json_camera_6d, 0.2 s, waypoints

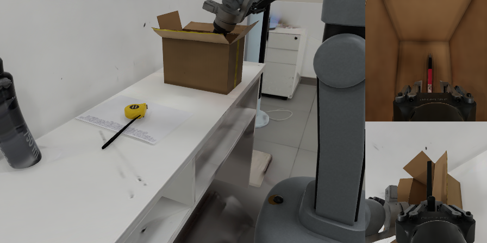R 209 -401 1142, -86 51 2, 24 36 90, 17. L 84 -203 1167, -30 69 66, 50 -47 72, 40. Camera 642, -2 -88 -47
{"right": {"position": [0.209, -0.401, 1.142], "rotation": [-0.453, -0.781, 0.429, 0.237, 0.358, 0.903], "gripper": 0.017}, "left": {"position": [0.084, -0.203, 1.167], "rotation": [-0.810, -0.548, 0.209, 0.505, -0.469, 0.725], "gripper": 0.040}}

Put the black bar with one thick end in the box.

{"right": {"position": [0.207, -0.400, 1.141], "rotation": [-0.453, -0.782, 0.427, 0.237, 0.356, 0.904], "gripper": 0.000}, "left": {"position": [0.077, -0.239, 1.145], "rotation": [-0.768, -0.586, 0.258, 0.564, -0.427, 0.707], "gripper": 0.040}}
